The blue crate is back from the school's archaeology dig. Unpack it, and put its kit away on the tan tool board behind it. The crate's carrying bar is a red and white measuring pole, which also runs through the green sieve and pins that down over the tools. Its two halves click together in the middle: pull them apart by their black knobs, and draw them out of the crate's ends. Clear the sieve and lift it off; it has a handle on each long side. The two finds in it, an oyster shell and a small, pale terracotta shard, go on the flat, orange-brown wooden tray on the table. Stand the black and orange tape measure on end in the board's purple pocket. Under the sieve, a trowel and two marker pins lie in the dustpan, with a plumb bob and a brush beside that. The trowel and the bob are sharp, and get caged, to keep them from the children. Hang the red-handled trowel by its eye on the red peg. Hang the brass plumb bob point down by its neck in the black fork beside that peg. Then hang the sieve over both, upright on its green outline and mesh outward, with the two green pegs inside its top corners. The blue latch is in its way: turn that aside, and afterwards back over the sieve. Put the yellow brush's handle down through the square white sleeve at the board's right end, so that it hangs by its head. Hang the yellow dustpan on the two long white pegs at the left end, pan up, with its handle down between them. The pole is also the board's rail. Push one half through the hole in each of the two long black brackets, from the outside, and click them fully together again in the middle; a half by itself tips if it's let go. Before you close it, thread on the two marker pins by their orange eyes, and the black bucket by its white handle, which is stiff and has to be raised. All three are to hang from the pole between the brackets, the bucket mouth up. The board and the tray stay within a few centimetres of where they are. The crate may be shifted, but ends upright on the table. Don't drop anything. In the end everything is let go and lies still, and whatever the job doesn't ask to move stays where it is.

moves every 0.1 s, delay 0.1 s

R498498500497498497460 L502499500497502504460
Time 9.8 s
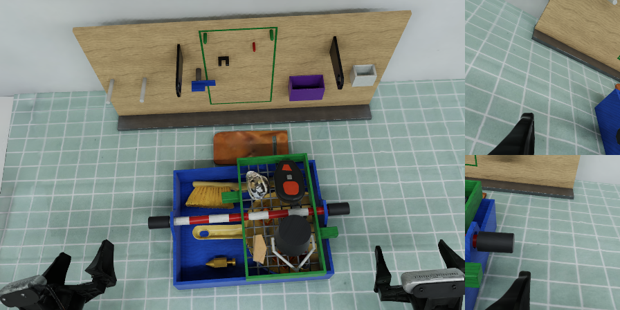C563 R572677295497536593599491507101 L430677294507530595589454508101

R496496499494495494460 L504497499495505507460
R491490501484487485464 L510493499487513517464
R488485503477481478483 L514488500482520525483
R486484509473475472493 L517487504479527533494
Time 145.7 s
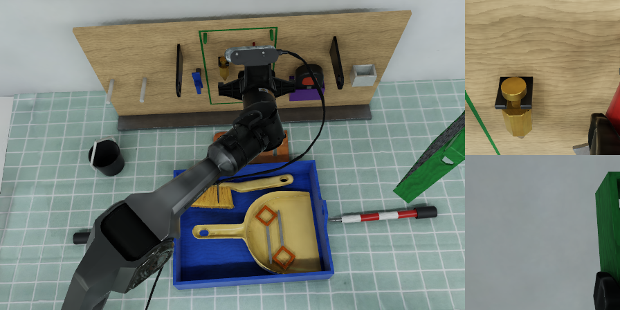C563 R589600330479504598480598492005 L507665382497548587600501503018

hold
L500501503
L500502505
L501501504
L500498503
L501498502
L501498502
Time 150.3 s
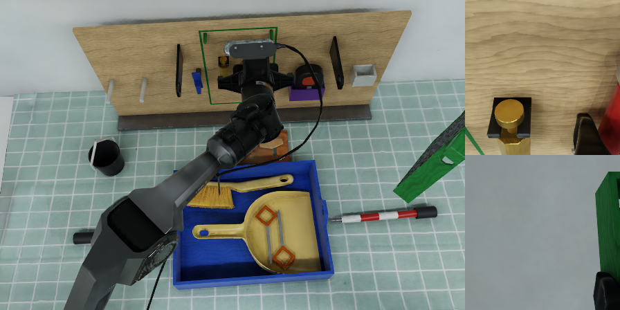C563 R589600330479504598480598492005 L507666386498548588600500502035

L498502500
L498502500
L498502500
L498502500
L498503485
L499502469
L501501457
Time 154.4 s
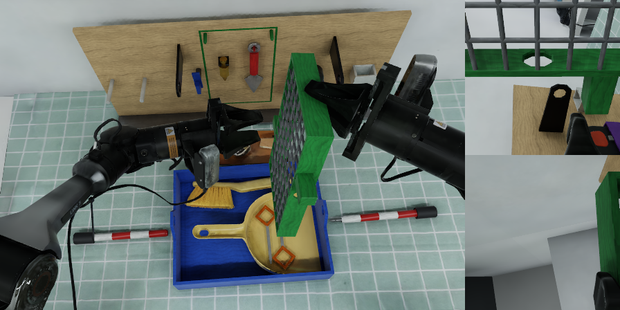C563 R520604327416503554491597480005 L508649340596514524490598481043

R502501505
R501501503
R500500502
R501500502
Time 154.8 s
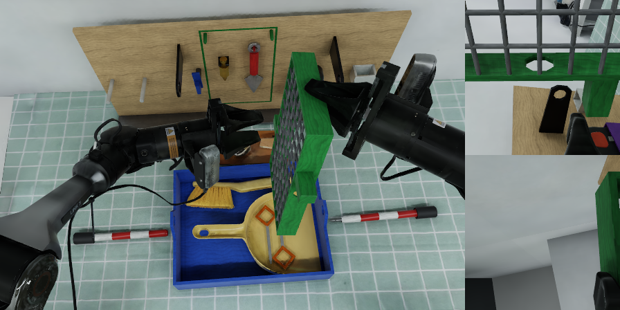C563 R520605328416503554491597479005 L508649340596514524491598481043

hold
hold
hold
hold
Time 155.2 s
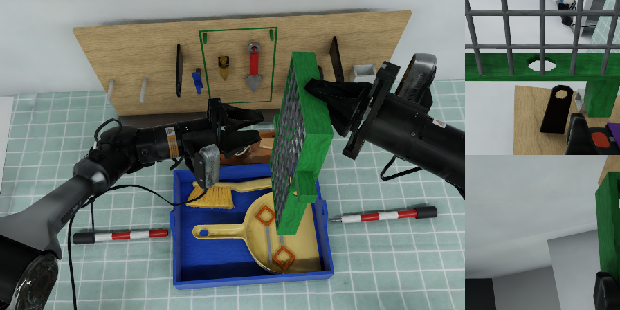C563 R520605328416503554491597479005 L508649340596513524491598481043

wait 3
L509501502
L518502504500499500500
L523503506
L524504510500497501500
L519504510501497502500
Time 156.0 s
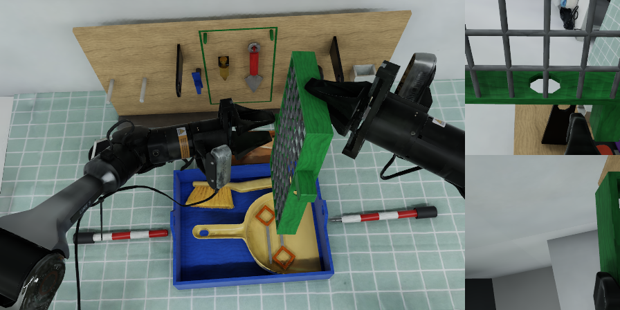C563 R520605328416503554491597479005 L513649339597512523492598480043

L514504509501497502500
L507503508501498502500
L503502506
L501502505
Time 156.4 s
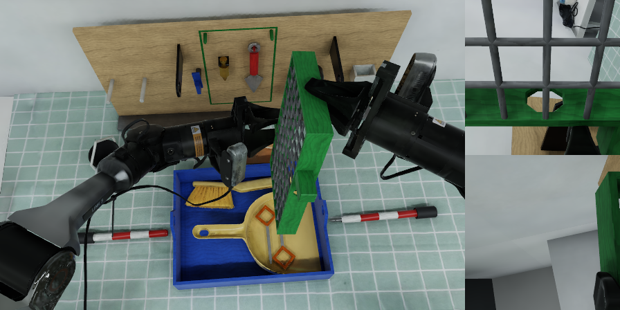C563 R520605328416503554491597479005 L518650341596513524491598481043

L500502505
L500503505
L500503505
L500503504
L500502504
L500502504
L500503505500498501460
L500502504500498501460
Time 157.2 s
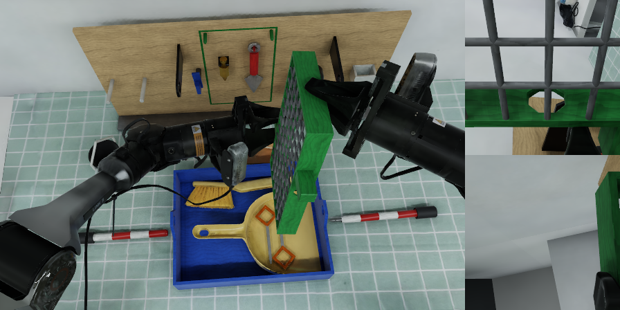C563 R521605328416503554491597479005 L519650341596513524491598481043

L500502504500498501471
L500502504500499501483
L500502504500499501483
L500502504500499501483
L500502504
L499502504
L500502504
L500502504
L500502504
L500502504
L500502504
L499502504
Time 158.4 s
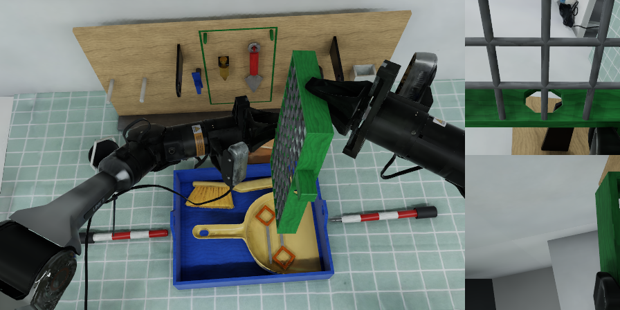C563 R521605328416503555491597480005 L519650341596513524491598481018

L499501503
L499502503
L499502503
R499500499499500500539 L499502503
R499500499499500500539 L499502503
R499500500500500500529 L499501502
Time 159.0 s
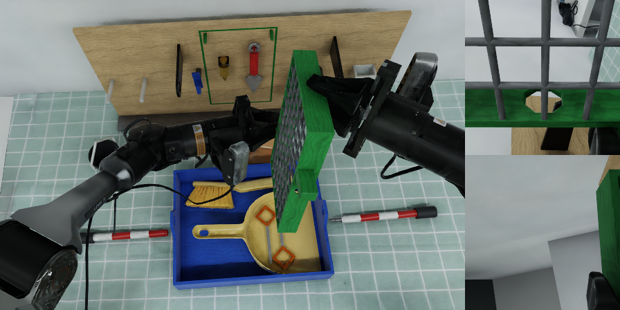C563 R521605328416503555490597479024 L519650342596514525491598480018

R499500499501500499509 L499497500
L499496499
L500496499
L500496499
R515500489 L499496499
R530500480 L499496499
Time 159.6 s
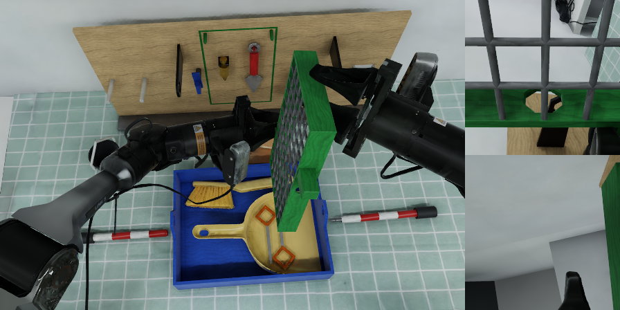C563 R521605329417503555489597479043 L519651343596515525490598480018

R537510477501500494500 L500496499
R535521478500500488500 L500496499
R531545490500503476500 L499496499
R530564501500505465500 L499496499
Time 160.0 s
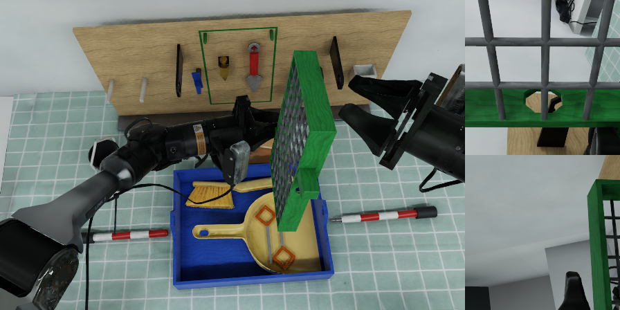C563 R534606324419507559495598481043 L519651343596515525490598480018

R533574506501506457500 L509496493485497490490
R539576506501505454500 L518496488470495481490
R546571505501504454500 L523499486458492475490
R551567502501503453500 L522501488453491473490
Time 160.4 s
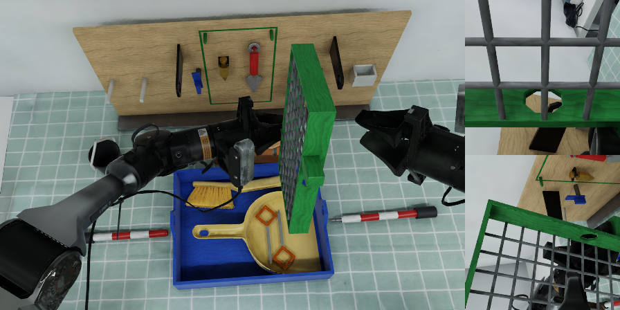C563 R544628325432540562537591482043 L522651340596510527501593464018

R555561499501501453500 L517505493452490473490
R559557496500499452500 L513508496452488474490
R560548494499496453500 L509510499454487474490
R560542492499495454500 L507510502456487474490
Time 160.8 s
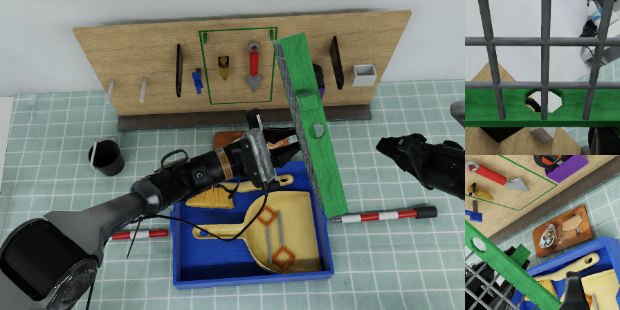C563 R561647325459567562576562483043 L529654338593500538530559425018

R547530492499495465500 L506504506459487472490
R535520494498496475500 L506499508461486470490
R520510496499498486500 L508489509464487467490
R511506497499500493500 L509482509466487464490
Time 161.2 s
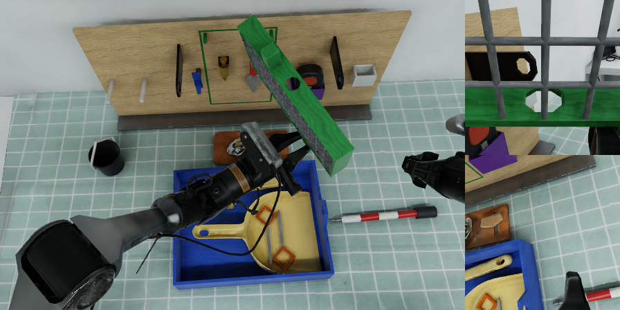C563 R574655323482578560594532488043 L532658339584497554554507416018

R507504498500500497500 L510472510468488461490
R505504498 L510465510470488458490
R504504498 L509466507471488456490
R503503498 L508469505472488456490
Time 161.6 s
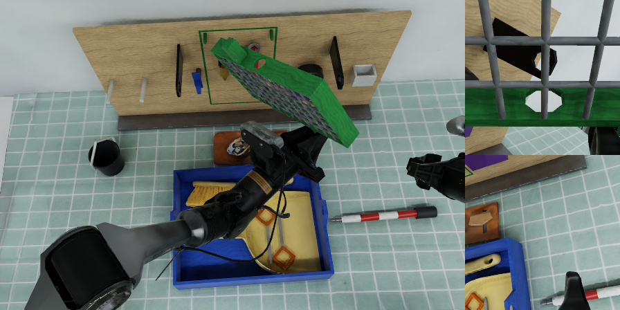C563 R576656323484579560595528489043 L536655342573491567559459430018

R502503498 L502480508473488458490
R502503499 L497489512473487461490
R502503499 L484502525475485465490
R502502498 L475511536476483469490
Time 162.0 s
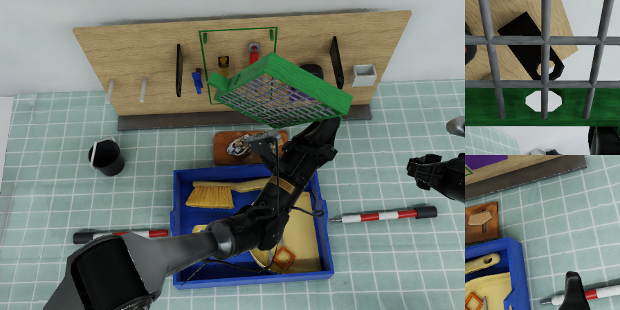C563 R576656323484579560595528489043 L539650345554487583534413465018

R502502498 L463520547478480472490
R502503498 L455525553480479474490
R502502499 L460519551486483482490
R502502498 L471511544492488489490
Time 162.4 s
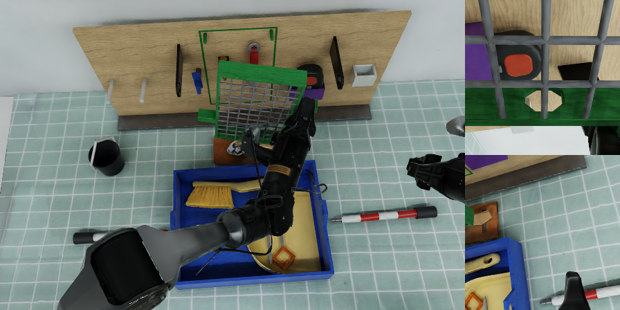C563 R576656323484579560595528489043 L529658359532498595507400495018

R502502498 L485501536498494496490
R502503499 L494494531
R502502499 L498492520
R502502498 L498492510503500503490
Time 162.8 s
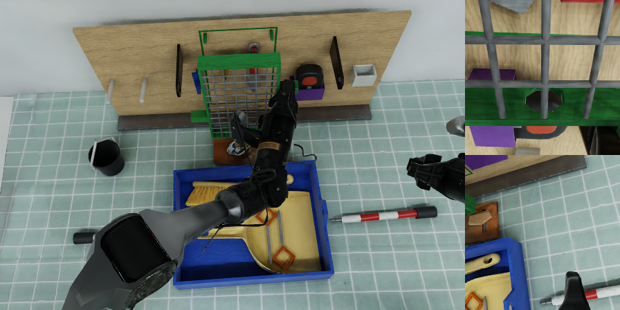C563 R576656323484579560595528489043 L524662371523502597498400503018

R502502499 L498492503503500504490
R502502499 L498492501503500504490
R502502498 L498492501504500504490
R502502498 L498491501504500503490
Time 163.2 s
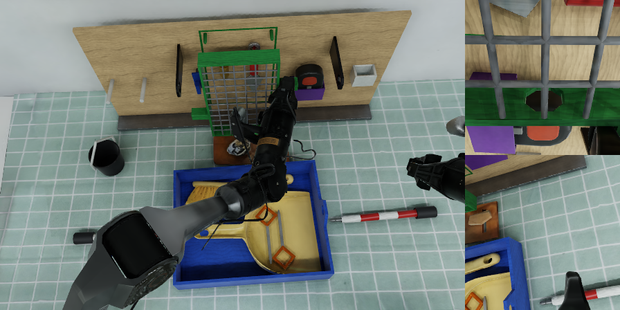C563 R576656323484579560595528489043 L524662372524503597497400504018

R502502498 L498491501504499503490
R502503498 L498491501504499503490
R502503498 L498491501504500503490
R502502499 L497490501504500503490
R502501499 L497490501504499503490
R502501499 L498491501504499503490
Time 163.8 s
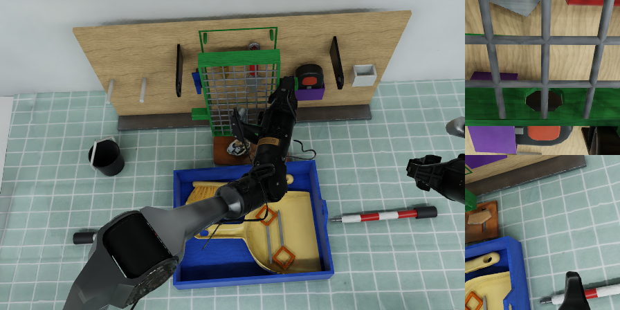C563 R576656323484579560595528489043 L524662372524503597497400504018

R502501499 L497490501504500504490
R502501500 L497490501504500504490
R502501499 L497490501504499503490
L498490501504500503490
L497490501504500504490
L497490501504499503490
L498490501504500503490
L498490501504500504490
L497490501504499503490
L498490501504500503490
L497490501504500504490
L497490501504499503490
L498490501504499503490
L498490504504500503490
L497489507504500503490
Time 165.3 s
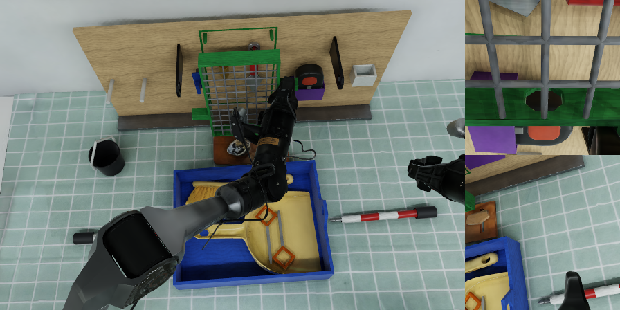C563 R576657322485579560595528488043 L524662373524503597497400504018

L497489510504500503490
L498490511504501503490
L498490509504501503490
L498490505504500504490
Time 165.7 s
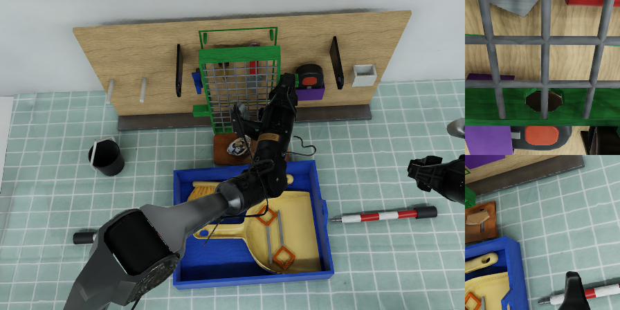C563 R576657322485579560595528488043 L524662375525503597497400504018

L498490502504500503490
L498490501504500503490
L498490501504500503490
L498490501504500503490
L498490501504500503490
L498490501504500503490
L498490501504500503490
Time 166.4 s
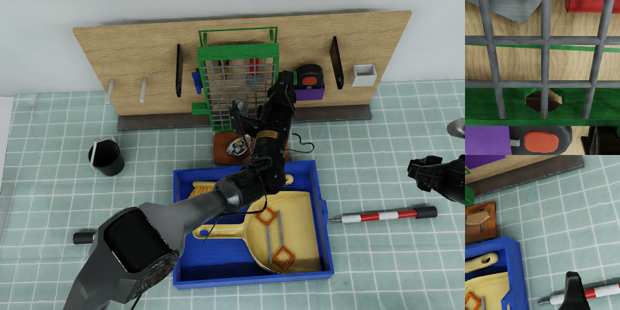C563 R576657322485579560595528488043 L524662376525503597497400504018

L499491501504500503490
L499493500503500502490
L498494500
L498494500
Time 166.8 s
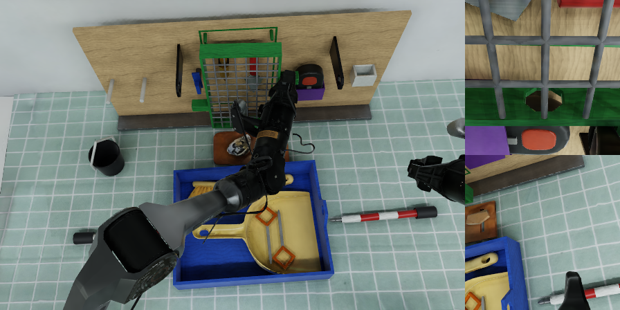C563 R576657322485579560595528488043 L524661375526502597499400502018

L498495500
L498495500
L497495500
L497495500
L498495500
L498495500
L497495500
L497495500
L497495500
L498495500
L497495500
L498495500
L497496503
L497496506501498501490
L497496506
L498497504
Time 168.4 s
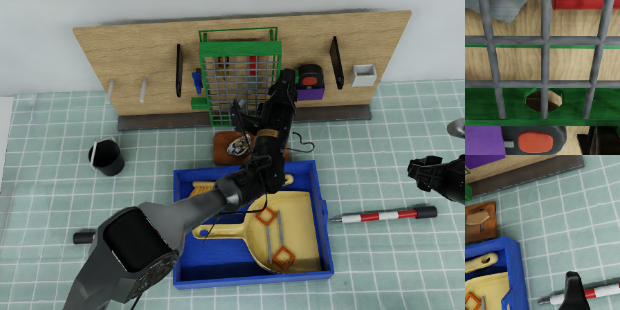C563 R576657322485579560595528488043 L524660376526500597500400500018

L499502502
L499504501
L499504502
L499503502
L499503501
L499503501
L499504501
L499503501
L499503501
L499504502
L499503502
L499503501
L499504501
L499504501
L499503501
L499504501
L499504501
L499504501
L499503501
L499504501
L499503501
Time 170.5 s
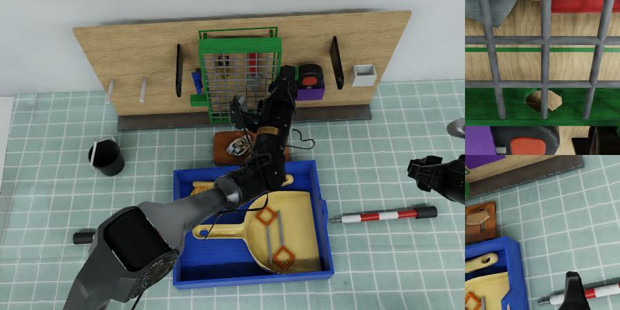C563 R576657322485579560595528488043 L524659377525500597500400500018

L499503501
L499502501
L499502501
L499502504
L498502507
L498502506
L499503504
L500503502
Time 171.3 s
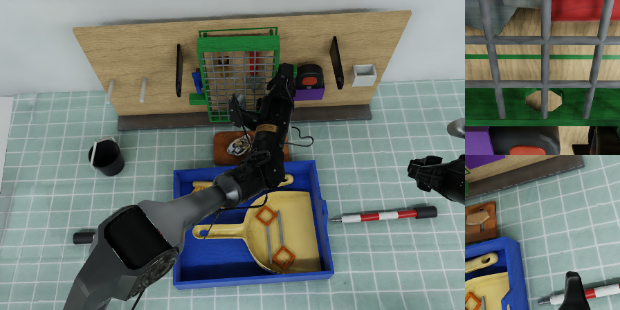C563 R576657322485579560595528488043 L523659378524500597500400500018

L501502501
L501502501
L501502501
L501502501
L501503500
L501503500
L500503501
L500503501
L501503500
L501503500
L501503500
L500503501
L501503500
L501503500
L501503500
L500503501
L500503501
L500502501
L501502500
L501502500
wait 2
L500501503
L500501506
L501501509
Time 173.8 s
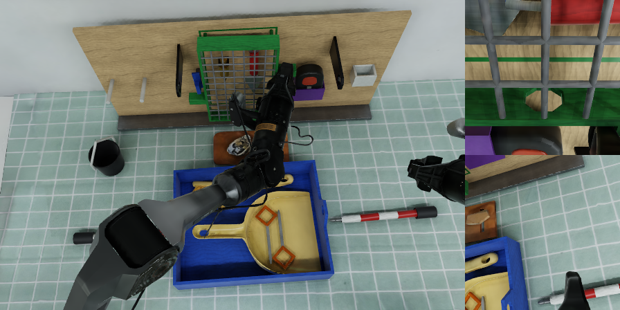C563 R576657322485579560595528488043 L523659379524500597500400500018

L500501511
L499502512
L499503513
L500505511
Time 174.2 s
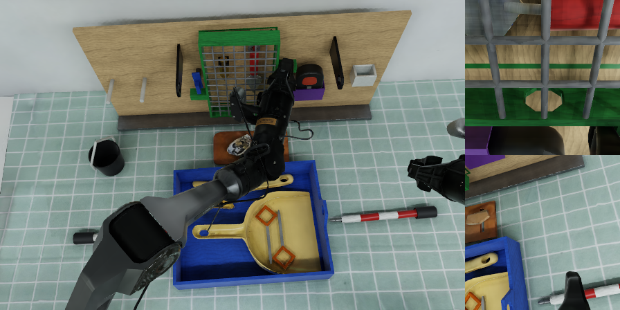C563 R576657322485579560595528488043 L524660382524500597500400500018

L500507509
L500506505
L501503502
hold
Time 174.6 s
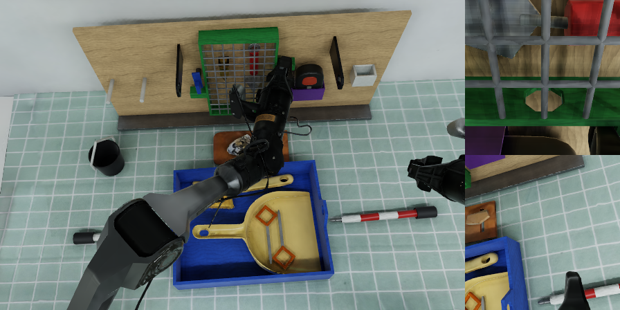C563 R576657322485579560595528488043 L523662385524501597500400501018

hold
L501501500
L501503500
L501502500501501500529
L501502500500501500529
L501502500500501499522
L500503500
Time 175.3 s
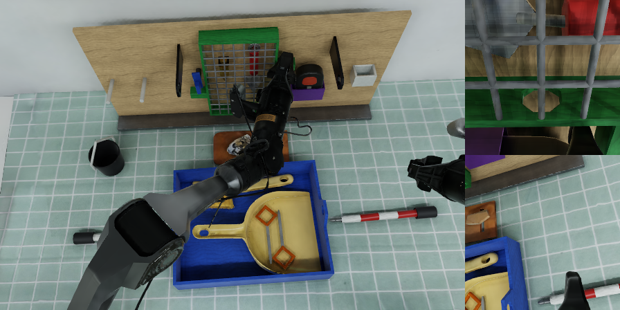C563 R576657322485579560595528488043 L523662385525500597501400500043

L500503500
L500504500
L500504500
L500504500
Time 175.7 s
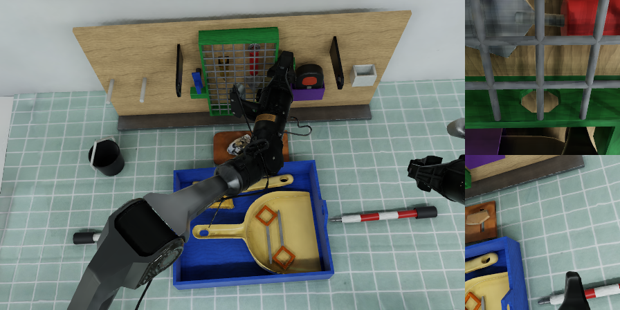C563 R576657322485579560595528488043 L524661385525500597501400499045

L500504500
L500504485
L500504470
L494504465500498505500
L492500463502498510500
L478502475505495524483
